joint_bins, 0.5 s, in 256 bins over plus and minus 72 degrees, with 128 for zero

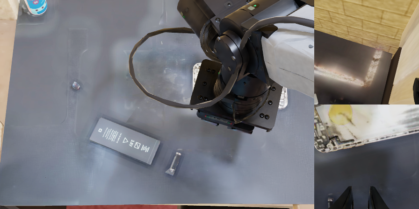R joints 15 82 49 -56 -3 50, 214 -166 49, -1 5 -100, -58 -82 -4, 17. L joints 18 52 64 -49 14 9, 273 279 292, 81 1 -59, 3 -100 2, 98. Camera 32 -5 700, 33 -12 -94, -32 -95 1

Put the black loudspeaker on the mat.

95 143 134 131 130 75 42 128 128 128 128 128 128 255
